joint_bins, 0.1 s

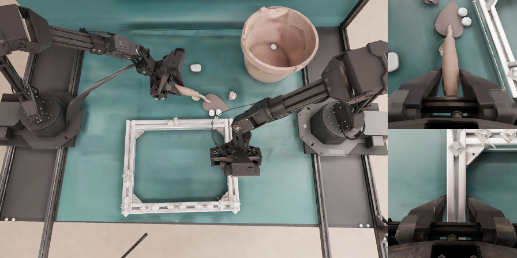R joints 10 16 32 -135 -47 64, -166 -138 22, -52 -2 -85, -4 100 0, 30. L joints 26 12 32 116 -28 -87, 112 38 54, -18 -62 -76, -97 23 4, 26. Camera -302 -6 895, 31 -1 -95, 2 -100 1

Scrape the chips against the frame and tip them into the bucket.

128 128 128 128 128 128 0 125 127 130 125 132 127 87
